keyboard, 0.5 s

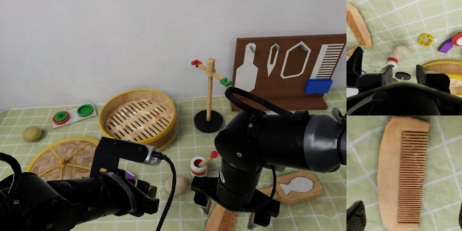R 75 467 204, -1 100 -1, 93 1 -37, 75. L -88 415 234, 37 77 52, -90 16 41, 41. Camera 539, -5 70 71, 100 7 0

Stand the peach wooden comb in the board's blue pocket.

R> a9 f7 w3 k1 e3 x1 L> x1
